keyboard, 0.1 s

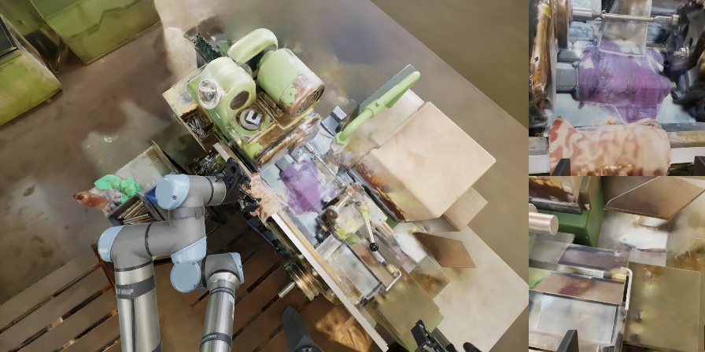R 459 740 -243, 30 88 36, 78 -1 -63, 88. L -42 762 160, 52 83 18, 58 -19 -80, 87. Camera 1338, 0 97 26, 100 0 0

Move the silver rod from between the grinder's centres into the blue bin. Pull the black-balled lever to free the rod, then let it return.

L> d19 r3 s16 k1 e3 l5
